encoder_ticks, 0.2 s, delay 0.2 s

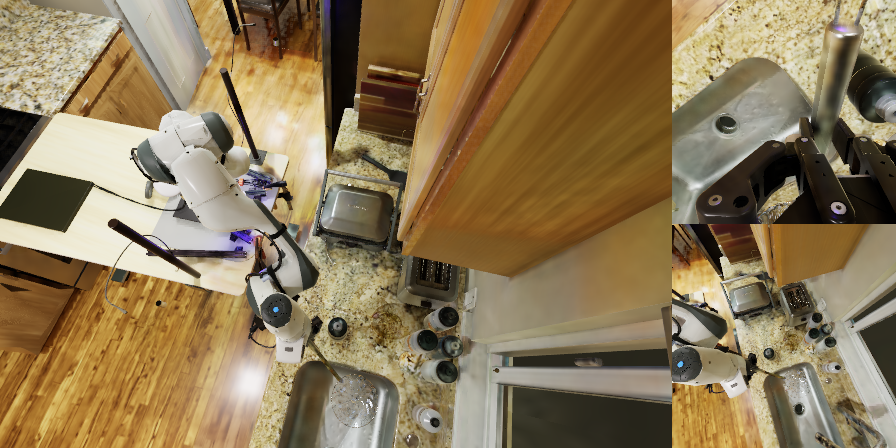R joints -62 13 16 -115 0 137 -11, 443 -454 293, 15 -8 -98, 59 81 2, 20. Camera 542 -507 1355, -9 39 -92, 98 22 0
1338,2194,2235,736,2054,3610,1925,20

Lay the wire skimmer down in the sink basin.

1375,2372,2189,931,2025,3555,1970,0
